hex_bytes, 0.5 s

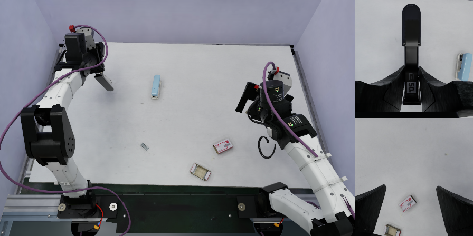R 266 729 461, 8 58 81, 95 20 -23, 94. L -295 775 679, 5 58 81, 99 -13 4, 23. Camera 948, 1 87 49, 100 -1 0

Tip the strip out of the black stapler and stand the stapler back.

80080080080080080000092D5E19CC67B95A94FFFF
